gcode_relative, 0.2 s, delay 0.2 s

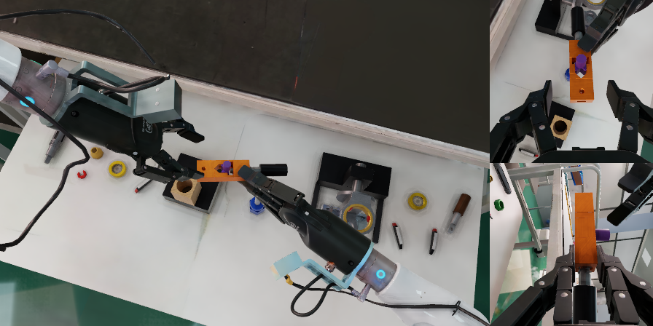R 447 48 279, 42 91 4, 7 -8 99, 22. L 446 127 336, 11 -61 -78, -97 -25 5, 61. Camera 232 5 931, 34 7 -94, 20 -98 0

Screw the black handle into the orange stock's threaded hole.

T1 G91 G1 X0.3 Y-0.5 Z-0.3 A0.0 B0.0 C0.0 S0.0
T2 G91 G1 X-0.1 Y0.9 Z-0.6 A0.1 B0.1 C0.2 S62.3
